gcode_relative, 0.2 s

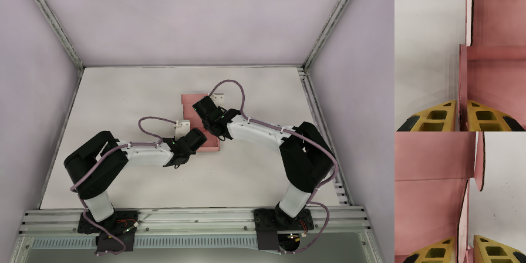R 374 -83 106, 68 -8 -73, -5 -100 6, 13. L 306 50 38, 69 1 -73, 0 -100 -1, 6. Camera -112 -3 852, 49 -1 -87, -1 -100 0

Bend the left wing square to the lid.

T1 G91 G1 X0.7 Y-0.1 Z0.6 A0.0 B0.0 C0.0 S11.8
T2 G91 G1 X0.0 Y0.0 Z0.0 A0.0 B0.0 C0.0 S3.9
